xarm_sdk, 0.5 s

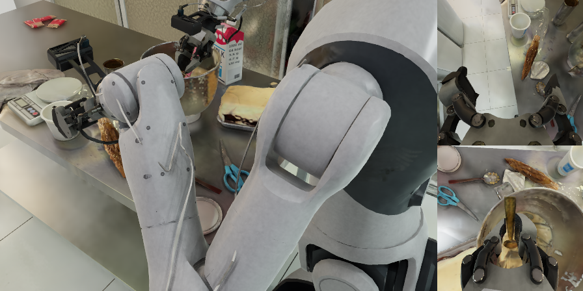R 470 -64 196, 10 66 -75, 99 -2 11, 14. L 458 246 247, 82 -12 -56, -14 -99 0, 121. Camera -102 600 677, 43 -62 -65, -82 -57 0
right.set_servo_cartesian([470.1, -63.6, 195.9, 171.4, -40.8, 94.2])
right.set_gripper_position(101)
left.set_servo_cartesian([458.3, 246.5, 247.2, -179.7, -56.0, -8.5])
left.set_gripper_position(850)

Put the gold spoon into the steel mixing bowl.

right.set_servo_cartesian([474.6, -64.6, 178.4, 171.2, -42.4, 95.0])
right.set_gripper_position(0)
